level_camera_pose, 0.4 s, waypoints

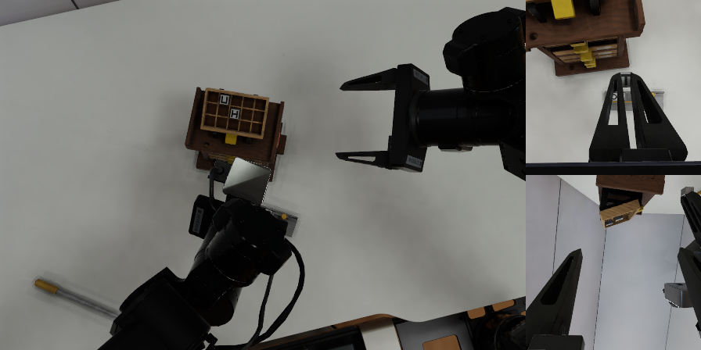R 99 617 188, -78 61 15, -10 12 -99, 76. L -14 701 120, 21 70 69, 95 1 -30, 9. Camera 839, 0 98 20, 100 0 0
R525654297422561515490512401076 L496675280521570569595501470009

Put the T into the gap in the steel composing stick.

L498689278521575562595500468000
